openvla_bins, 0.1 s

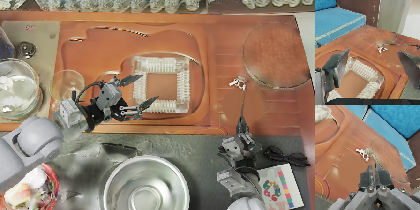R 234 41 1088, 10 -75 66, 72 -40 -56, 5. L -24 -45 994, 79 -42 45, 57 76 -31, 70. Camera 1125, 0 -37 -93

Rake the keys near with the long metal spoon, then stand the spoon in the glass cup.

128 127 128 128 128 128 0 128 128 128 128 128 128 203
